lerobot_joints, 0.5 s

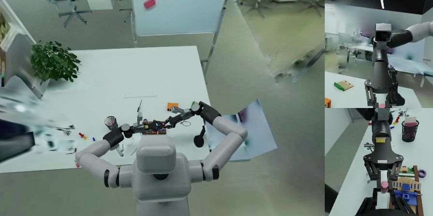R joints 78 51 -104 -82 64 -3 61, 391 -53 166, -19 85 -48, 98 13 -16, 25. L joints -46 47 81 -91 -66 -16 -37, 392 -39 182, 14 -99 -4, -97 -14 18, 13. Camera -170 4 1345, 51 -3 -86, -6 -100 0
{"right_j1.pos": 78.1, "right_j2.pos": 50.5, "right_j3.pos": -103.5, "right_j4.pos": -82.0, "right_j5.pos": 63.8, "right_j6.pos": -2.6, "right_j7.pos": 60.8, "right_grip.pos": 35, "left_j1.pos": -45.6, "left_j2.pos": 47.2, "left_j3.pos": 81.3, "left_j4.pos": -91.4, "left_j5.pos": -66.3, "left_j6.pos": -15.8, "left_j7.pos": -37.0, "left_grip.pos": 18}

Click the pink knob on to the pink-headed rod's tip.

{"right_j1.pos": 81.4, "right_j2.pos": 56.0, "right_j3.pos": -103.7, "right_j4.pos": -84.2, "right_j5.pos": 60.0, "right_j6.pos": -2.6, "right_j7.pos": 63.6, "right_grip.pos": 36, "left_j1.pos": -50.3, "left_j2.pos": 51.5, "left_j3.pos": 80.2, "left_j4.pos": -100.8, "left_j5.pos": -73.5, "left_j6.pos": 1.4, "left_j7.pos": -26.2, "left_grip.pos": 0}
